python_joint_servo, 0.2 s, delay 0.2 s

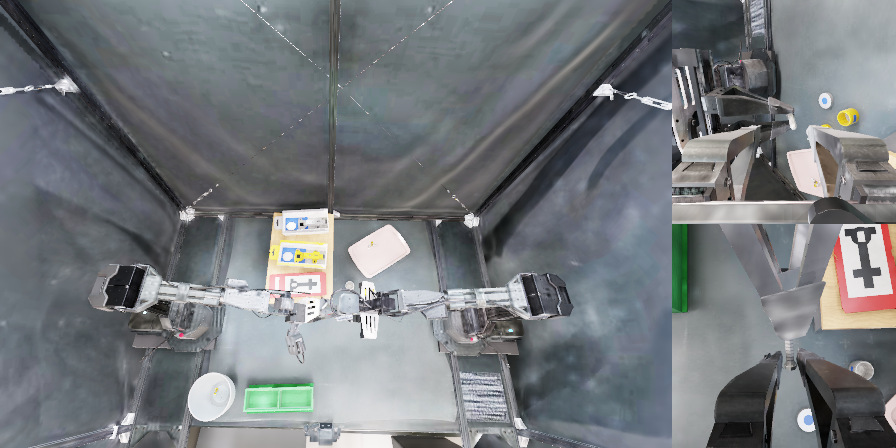R joints 1 -12 26 -1 39 1, -3 -54 207, 0 60 -80, 100 -1 0, 9. L joints 0 -7 27 5 15 85, -5 -18 234, -1 -82 -58, 1 58 -82, 43. Camera -164 1 1135, 44 -2 -90, 1 -100 3
right.servo_j([0.025, -0.216, 0.451, -0.022, 0.677, 0.026])
right.gripper.move(0.009)
left.servo_j([-0.003, -0.114, 0.466, 0.090, 0.257, 1.489])
left.gripper.move(0.043)

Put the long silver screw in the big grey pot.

right.gripper.move(0.000)
left.servo_j([-0.003, -0.059, 0.444, 0.098, 0.235, 1.473])
left.gripper.move(0.044)
